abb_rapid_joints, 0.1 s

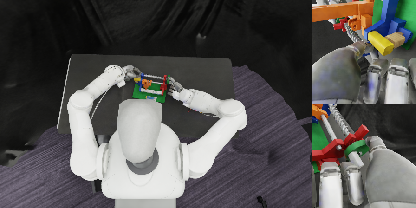R joints 84 -47 -34 87 58 -6 9, 514 -153 78, 66 75 3, -5 0 100, 55, tips -45 -68 200, -43 -134 199, -17 -77 100, 3 -78 93, 23 -84 83. L joints 85 -22 -27 50 -23 15 -4, 558 30 64, -24 -79 -57, 80 17 -57, 0, tips -37 91 189, -37 96 189, -20 75 101, 1 77 96, 18 80 85. Camera -9 -42 1240, 30 -2 -95, -2 -100 1
T_ROB_R: MoveAbsJ [84.5,-47.4,-33.9,87.4,57.8,-6.4,8.7], vmax, fine, tool0;
T_ROB_R: g_MoveTo 54.8;
T_ROB_R: Set_thumb [-45.2,-67.6,200.2];
T_ROB_R: Set_index [-42.6,-134.2,198.7];
T_ROB_R: Set_middle [-17.2,-77.3,99.8];
T_ROB_R: Set_ring [2.7,-78.4,93.2];
T_ROB_R: Set_little [22.6,-83.7,83.4];
T_ROB_L: MoveAbsJ [84.5,-22.3,-27.1,50.0,-23.0,14.7,-3.6], vmax, fine, tool0;
T_ROB_L: g_MoveTo 0.0;
T_ROB_L: Set_thumb [-37.4,90.5,189.2];
T_ROB_L: Set_index [-37.3,95.6,188.6];
T_ROB_L: Set_middle [-19.7,75.0,100.6];
T_ROB_L: Set_ring [0.8,77.0,95.6];
T_ROB_L: Set_little [18.1,80.3,85.4];

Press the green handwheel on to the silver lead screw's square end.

T_ROB_R: MoveAbsJ [84.4,-46.9,-33.7,87.2,58.0,-6.6,8.7], vmax, fine, tool0;
T_ROB_R: g_MoveTo 11.3;
T_ROB_R: Set_thumb [-45.2,-67.5,200.2];
T_ROB_R: Set_index [-42.4,-133.8,198.6];
T_ROB_L: Set_index [-37.3,95.5,188.5];
T_ROB_L: Set_ring [0.8,76.9,95.7];
T_ROB_L: Set_little [18.0,80.4,85.3];
